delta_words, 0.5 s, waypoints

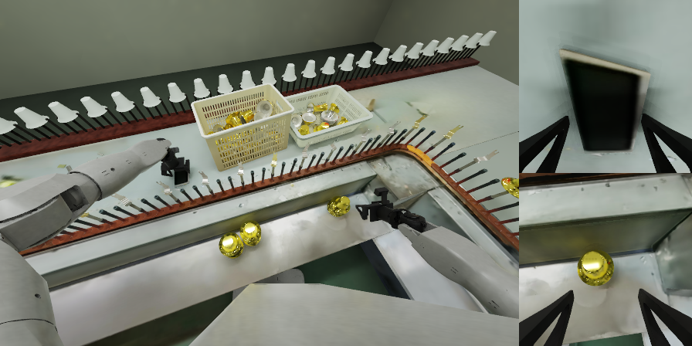R 494 725 269, -12 77 63, 98 1 17, 79. L -434 743 462, -3 100 0, 97 3 23, 89. Base. Head 0 58. Camera 945, 0 85 53, 100 0 0

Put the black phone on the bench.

R right 0 tipaway 0 open 2 L left 3 down 3 near 2 tipright 1 open 1 B500500500
